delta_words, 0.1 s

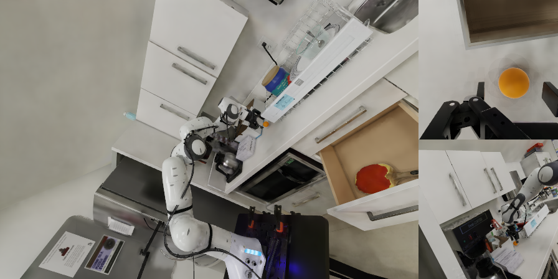R -86 467 1141, 0 99 14, 75 -9 66, 70. Camera 512, -30 16 94, 46 89 0

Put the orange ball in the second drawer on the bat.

R right 7 down 27 away 6 tipright 1
